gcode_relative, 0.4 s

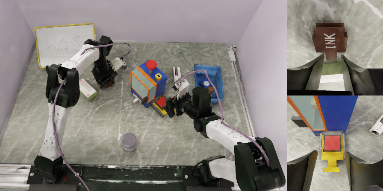R 302 -159 98, 69 59 -43, 65 -76 0, 63. L 445 170 25, 5 -11 -99, -86 -51 1, 40. Camera -175 -14 938, 52 -3 -86, 1 -100 4

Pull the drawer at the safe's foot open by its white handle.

T1 G91 G1 X0.0 Y0.0 Z0.0 A0.0 B0.0 C0.0 S63.3
T2 G91 G1 X-5.5 Y-2.2 Z35.9 A-1.1 B-1.7 C1.2 S39.4
